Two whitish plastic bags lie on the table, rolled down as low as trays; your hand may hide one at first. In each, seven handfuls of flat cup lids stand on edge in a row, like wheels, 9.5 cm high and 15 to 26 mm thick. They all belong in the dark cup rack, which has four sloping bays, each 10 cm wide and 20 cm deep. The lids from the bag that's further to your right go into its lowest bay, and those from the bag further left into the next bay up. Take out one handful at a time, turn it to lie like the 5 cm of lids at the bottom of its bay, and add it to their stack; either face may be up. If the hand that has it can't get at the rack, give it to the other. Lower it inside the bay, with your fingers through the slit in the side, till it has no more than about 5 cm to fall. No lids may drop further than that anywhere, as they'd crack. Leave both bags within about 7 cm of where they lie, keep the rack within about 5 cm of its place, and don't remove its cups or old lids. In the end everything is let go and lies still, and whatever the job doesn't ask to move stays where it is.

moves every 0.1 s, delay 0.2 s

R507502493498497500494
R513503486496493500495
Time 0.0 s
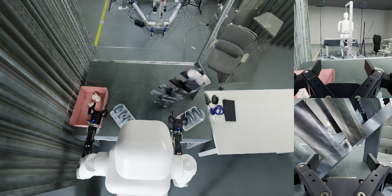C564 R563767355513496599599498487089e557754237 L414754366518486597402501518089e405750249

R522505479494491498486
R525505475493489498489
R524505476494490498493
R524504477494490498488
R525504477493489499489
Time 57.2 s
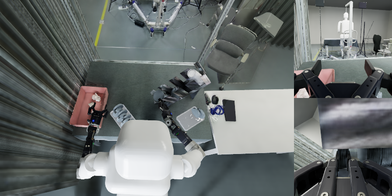C564 R529759377467502594556581518017e581745274 L414754366518486597402501518089e405750249

hold
hold
hold
hold
R503500494
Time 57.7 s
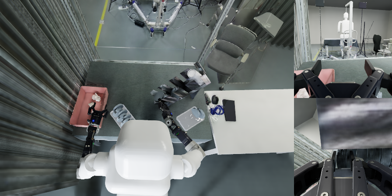C564 R529759377467502594556581518028e583745272 L414754366518486597402501518089e405750249

R506500487
R510500476
R512500469
R520499471495502505500
R526496476492505509500
R519496485495504506500e509496479
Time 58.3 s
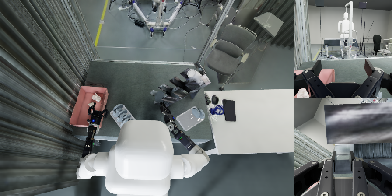C564 R535758366468503595553583515028e588743264 L414754366518486597402501518089e405750249

R519496487493504507500e508496480
R526493486490506512500
R531491484490506513500
R531492484490506513500
R531492484489506513500
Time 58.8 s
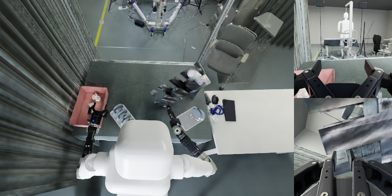C564 R548754359476512596536593498028e595738252 L414754366518486597402501518089e405750249

R531492484489506513500
R531492485489506512500
R531493485489507512500
R531493486490507513500e508485479
R531495487489506513500e507486480
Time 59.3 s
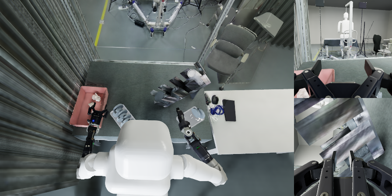C564 R565749351483525595509597476028e602730242 L414754366518486597402501518089e405750249

R531497488489506513500
R531497490490507512500
R530500491489507512500
R530501493489506513500
R531503495489506513505
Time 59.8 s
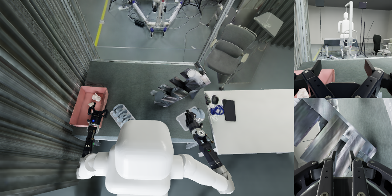C564 R581748346486539591480589459028e606722235 L414754366518486597402501518089e405750249

R532505496489507513505
R531507498490507513500
R531508500490507512500
R531510502489506513500
R531511505489506513500
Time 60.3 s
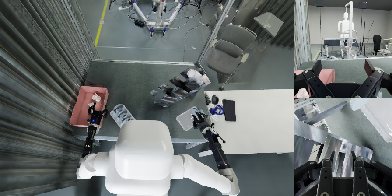C564 R597751344485553584453570447032e609717235 L414754366518486597402501518089e405750249

R531513507490507513500e504500517
R529515508490507513500e503501520
R529516509490507513500
R530515510490506513500
R529515510490506513500
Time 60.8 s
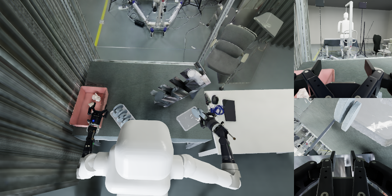C564 R614760346479563574431544443032e612716243 L414754366518486597402501518089e405750249

R527515510490506513500
R515508507495504507500e505491521
R510508508496504507500e503492520
R511515505492504509500
R510513507494504508500
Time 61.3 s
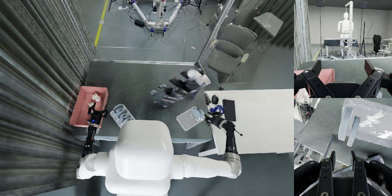C564 R625768349472569567419520445032e614714256 L414754366518486597402501518089e405750249

R502511507496503507505
R499511505496502506505e498499516
R498510504497502505500e500496514
R501507503497501502500
R500506502498501502500
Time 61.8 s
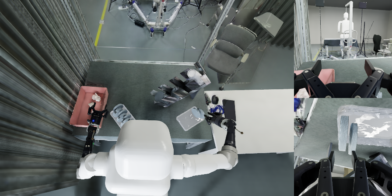C564 R627775351467571562414505449036e612715266 L414754366518486597402501518089e405750249

R498507502498501503500
R498508501498501503500
R498508502498501503500e499497511
R498506501e501494508
hold
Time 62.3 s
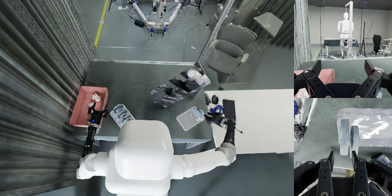C564 R627779352464571561413498451036e611715270 L414754366518486597402501518089e405750249

hold
hold
hold
R499505502
R498511503
R495518504
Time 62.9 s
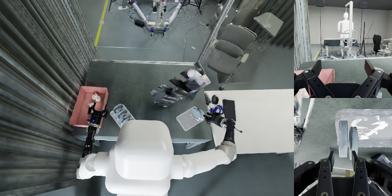C564 R628779352465572561413499451036e611715273 L414754366518486597402501518089e405750249

R494522505
R494516505
R495509504
R498504501500500500463
R497502500499500500463e501497502
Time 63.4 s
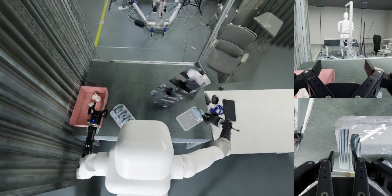C564 R627787354465571561413499451036e607718278 L414754366518486597402501518089e405750249

R498501500499500500476e502496502
R501501498499499499485
R500501499500499500486
R500501499500500500486
R498495501
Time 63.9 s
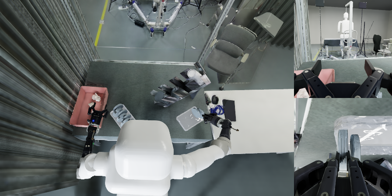C564 R626787354465572560413499451015e608716278 L414754366518486597402501518089e405750249

R499489500
R502468499
R502451499
R498447497502498497490
R492451496504497494490
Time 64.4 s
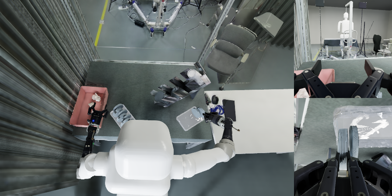C564 R625775354465571560413498452015e612711272 L414754366518486597402501518089e405750249

R482468494506495490490
R475483493508494486490
R470494491509493486490
R471497492509493486490
R470499492509493486490
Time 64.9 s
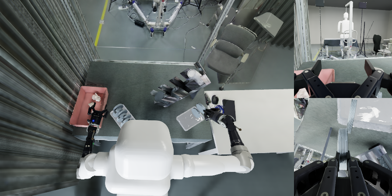C564 R615758354474568568419522446015e620695260 L414754366518486597402501518089e405750249

R470498493510493487490
R470499492509493487490
R470499493509494487490
R470498494510494487490
R470499494510493487490
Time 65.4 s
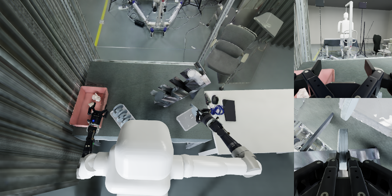C564 R600755352483561578435553445015e621690257 L414754366518486597402501518089e405750249

R469500494509493487490
R469500494509494487490
R469499495510494488490
R469498496510493488490
R469499496510493488490
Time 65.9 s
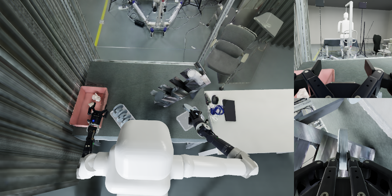C564 R585753350490549586459577451015e620696256 L414754366518486597402501518089e405750249

R469499496510493488490
R469500496509494488490
R469499496509494487490
R469499496510493487490
R469499496510493488490
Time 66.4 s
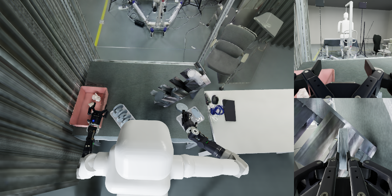C564 R570751349491535593487592464015e616708256 L414754366518486597402501518089e405750249

R469500496509493488490
R469500497509493487490
R470499497510493487490
R470499497510493487490
R471500497509493486490
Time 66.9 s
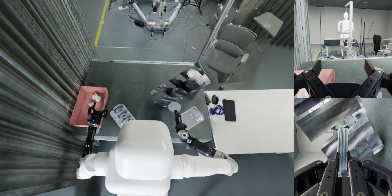C564 R554748348487519597516597483015e610720257 L414754366518486597402501518089e405750249

R471500497509493487490
R471500497509493487490
R473501498508494488490
R482501499505496492490e491511502
R486501499504496494490e493509501
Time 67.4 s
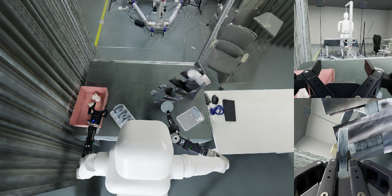C564 R540747346480506598541591503015e605728260 L414754366518486597402501518089e405750249

R486501498504496493490
R486502498503497493490
R489502499502498496490
R491502499502497497490
R491502499502497496490
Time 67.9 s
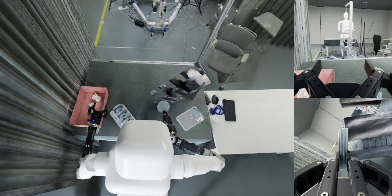C564 R534746346476502597550586511015e602732262 L414754366518486597402501518089e405750249

R491502499502498496490
R490502498502498496490
R491502498502497496490
R493502499501497497490
R495503500
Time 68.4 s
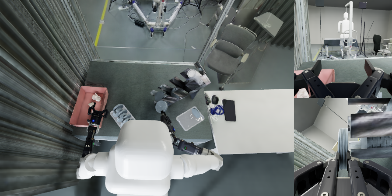C564 R530746346473498596555582517015e600733263 L414754366518486597402501518089e405750249

R497503499
R497503499
R498503499
R498503499
R498502499
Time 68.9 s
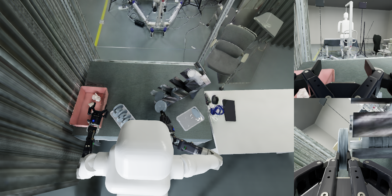C564 R530746346472498596556581518015e600733263 L414754366518486597402501518089e405750249

hold
hold
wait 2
R497499508
R493498516
R489496526
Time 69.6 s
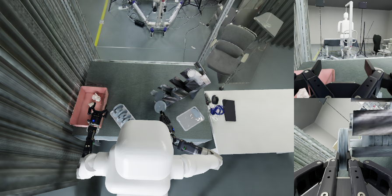C564 R529747346471499596556581518015e599734265 L414754366518486597402501518089e405750249

R487495532499499500490
R491494525
R491494525
R488497530
R492496520
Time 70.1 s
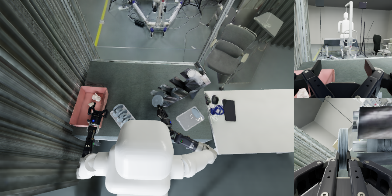C564 R523746360470501595557580517015e594736273 L414754366518486597402501518089e405750249

R495498520
R494502527
R500506524e488506508
R508513514e494505499
R515522507
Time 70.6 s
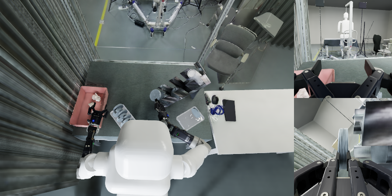C564 R521746372470500595556581518015e588738280 L414754366518486597402501518089e405750249

R517523506
R513517504
R509509502
R504503500500500500514
R502502500500500500514
